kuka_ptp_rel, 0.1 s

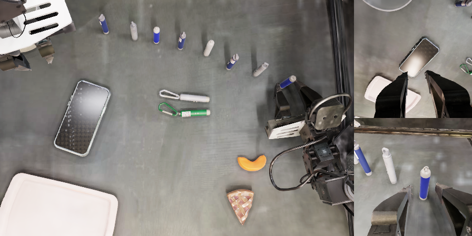R joints 11 23 72 88 -71 5, 177 -289 32, 92 18 -34, 20 -98 2, 33. L joints 31 -3 10 1 83 -83, 168 183 194, 0 2 -100, 38 -93 -2, 26. Camera -3 1 701, 16 -7 -98, 0 -100 7

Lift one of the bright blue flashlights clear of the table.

R: PTP_REL {A1 -0.01, A2 -0.10, A3 0.00, A4 -0.01, A5 -0.01, A6 0.01}
R: GRIP(32.6)
L: GRIP(26.3)
